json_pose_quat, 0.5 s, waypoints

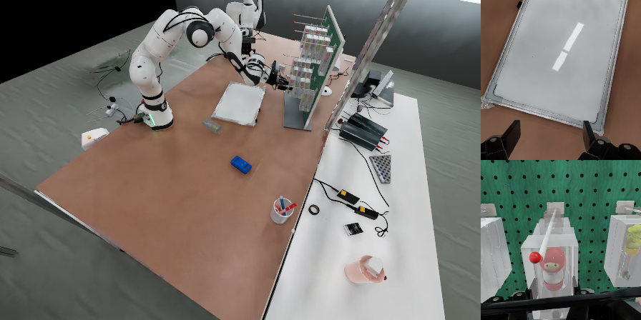R 641 35 179, 91 31 -26, 33 -94 2, 45. L 245 137 176, 17 -33 -93, -88 -47 0, 75. Camera 851 -1152 876, -24 55 -80, 88 47 6
{"right": {"position": [0.641, 0.035, 0.179], "rotation": [0.092, -0.782, -0.139, -0.601], "gripper": 0.045}, "left": {"position": [0.245, 0.137, 0.176], "rotation": [0.100, 0.841, -0.506, 0.162], "gripper": 0.075}}

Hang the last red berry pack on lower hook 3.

{"right": {"position": [0.660, 0.044, 0.180], "rotation": [0.096, -0.781, -0.135, -0.603], "gripper": 0.005}, "left": {"gripper": 0.076}}
